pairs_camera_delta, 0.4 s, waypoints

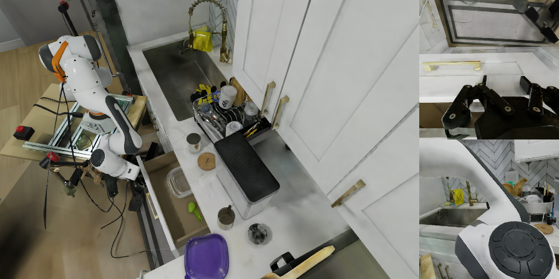R -345 209 1290, 28 41 87, -42 -76 50, 70. Camera 1092, -1 -56 -83

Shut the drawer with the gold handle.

position x=+73 y=-25 z=+15 rotation rx=+4.9 ry=+9.7 rz=-7.5 grip=-1
